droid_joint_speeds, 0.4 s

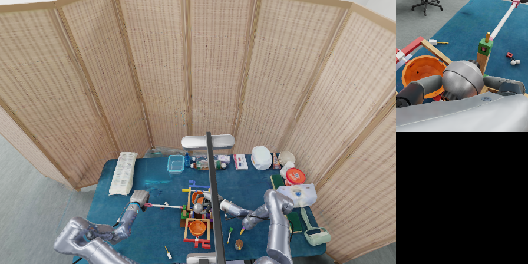R joints 71 -80 -5 -94 -58 49 26, 379 -1 139, -39 80 -46, 90 44 0, 55, tips -14 91 128, -23 141 135, -28 81 85, -45 83 78, -63 85 73. L joints -43 -52 -9 -116 29 49 45, 406 296 143, -3 -23 -97, 100 -9 0, 16, tips -6 94 116, 14 114 144, 16 84 79, 34 90 74, 51 88 66. Camera -97 30 1247, 69 -3 -72, -4 -100 0

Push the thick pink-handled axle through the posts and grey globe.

[0.00, 0.00, 0.00, 0.00, 0.00, 0.00, 0.00, 0.89, 0.000, 0.000, 0.000, 0.000, 0.000, 0.000, 0.000, 0.000, 0.000, 0.000, 0.000, 0.000, 0.000, 0.000, 0.000, -0.04, -0.03, 0.01, -0.04, -0.07, 0.06, 0.05, 1.00, 0.000, 0.000, 0.000, 0.000, 0.000, 0.000, 0.000, 0.000, 0.000, 0.000, 0.000, 0.000, 0.000, 0.000, 0.000]
